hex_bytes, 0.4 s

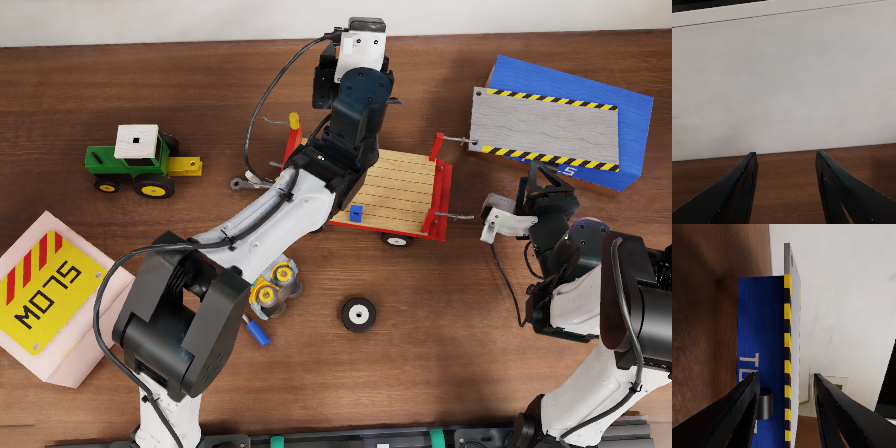R 313 796 392, -9 17 98, 4 -98 17, 41. L 20 633 512, -4 14 99, 100 9 2, 44. Camera 898, 0 93 36, 100 0 0

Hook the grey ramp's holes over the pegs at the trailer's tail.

80898B76B8057BF8442F68008008008008008008DA
